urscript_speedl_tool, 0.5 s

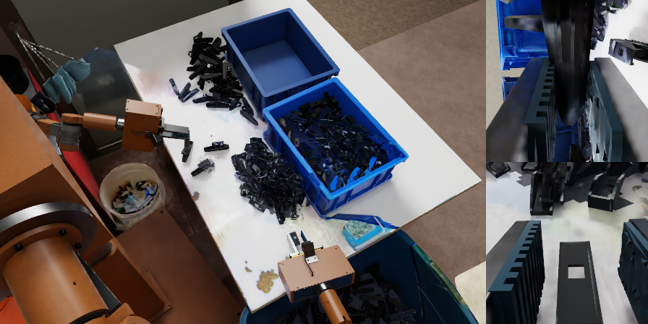R 139 964 351, -26 38 88, 96 1 28, 28. L -169 878 625, 95 32 6, -31 95 -9, 11. Camera 988, 0 86 52, 100 0 0

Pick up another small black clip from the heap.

speedl(in_tool([0.012, 0.000, -0.017, -0.02, -0.06, 0.00]), a=5) # right
rq_move(174) # right
speedl(in_tool([0.000, 0.000, 0.000, 0.00, 0.00, 0.00]), a=5) # left
rq_move(255) # left
